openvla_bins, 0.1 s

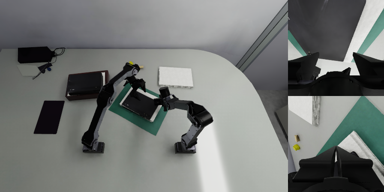R 125 12 1102, -14 -15 98, 15 97 17, 0. L -14 -5 1102, 45 71 53, 45 -70 56, 85. Camera 1028, 1 -50 -86

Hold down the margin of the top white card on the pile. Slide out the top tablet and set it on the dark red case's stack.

126 131 130 127 128 127 1 129 129 130 127 128 128 250
